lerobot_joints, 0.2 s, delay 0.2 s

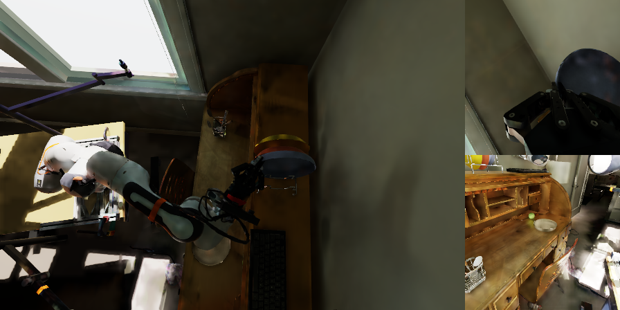R joints -12 47 -27 -57 131 95 110, 848 -161 619, 64 69 34, 74 -43 -51, 4. Camera 739 -320 1270, 3 28 -96, 99 -13 0
{"j1.pos": -11.7, "j2.pos": 46.7, "j3.pos": -27.2, "j4.pos": -56.5, "j5.pos": 130.9, "j6.pos": 95.0, "j7.pos": 110.0, "grip.pos": 5}

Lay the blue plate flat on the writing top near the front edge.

{"j1.pos": -11.0, "j2.pos": 43.3, "j3.pos": -28.7, "j4.pos": -52.9, "j5.pos": 129.8, "j6.pos": 98.4, "j7.pos": 115.9, "grip.pos": 0}
